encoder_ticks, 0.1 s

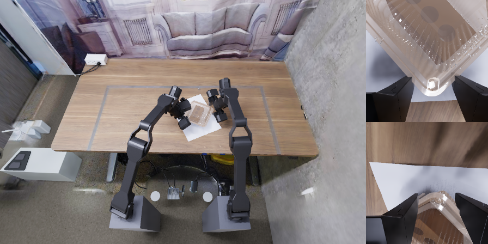R joints 3 139 124 -58 -16 73, 539 -175 64, 28 28 -92, -87 -33 -37, 42. L joints -23 141 123 -53 22 39, 483 -22 50, 13 -47 -87, -92 -39 7, 42. Camera -97 -13 977, 51 0 -86, 1 -100 0
2081,3627,3462,1391,1868,2877,42,1790,3647,3444,1448,2304,2494,42

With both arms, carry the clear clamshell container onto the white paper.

2091,3629,3455,1404,1866,2888,38,1793,3653,3456,1443,2302,2505,38
